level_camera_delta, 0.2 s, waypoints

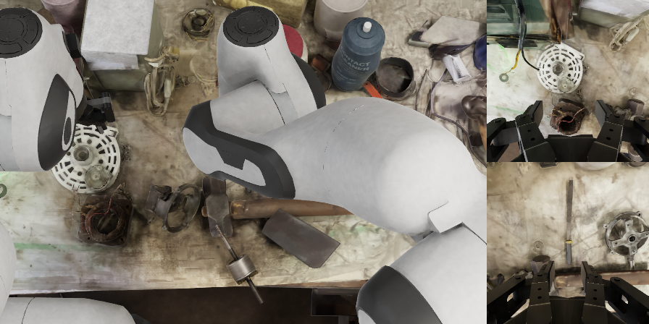R 9 1112 374, 0 99 -12, 100 -1 -6, 34. L -255 1031 363, -1 100 1, 98 0 22, 64. Camera 1244, 0 96 29, 100 0 0

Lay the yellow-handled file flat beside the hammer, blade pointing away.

R502497488498501501501 L500500500500500500499
